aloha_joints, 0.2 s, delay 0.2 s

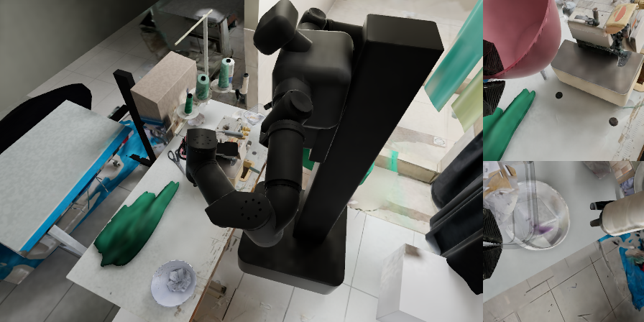R joints 68 -26 -11 -126 -60 6 -24, 152 -390 133, 58 -18 -79, -50 -85 -17, 2. L joints 61 82 47 -142 -32 -20 -51, 315 210 351, 32 -34 -89, -25 87 -42, 4. Camera -22 780 1197, 16 -58 -80, -96 -26 0
[1.058, 1.429, 0.820, -2.470, -0.567, -0.350, -0.890, 0.04, 1.189, -0.461, -0.191, -2.201, -1.044, 0.108, -0.414, 0.02]

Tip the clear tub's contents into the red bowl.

[1.058, 1.429, 0.820, -2.470, -0.567, -0.350, -0.890, 0.00, 1.080, -0.512, -0.285, -2.449, -1.245, 0.267, -0.783, 0.00]
